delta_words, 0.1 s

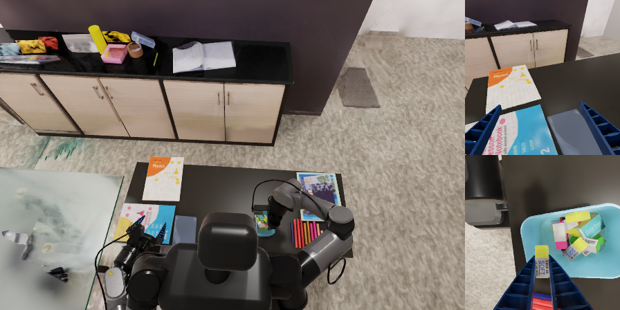R 198 1295 389, -17 95 -27, 9 29 95, 17. L -337 1174 374, 31 26 91, 95 -1 -32, 101. Camera 1379, 1 85 53, 100 -1 0

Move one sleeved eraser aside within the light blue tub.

R down 16 near 2 tipaway 0 close 16
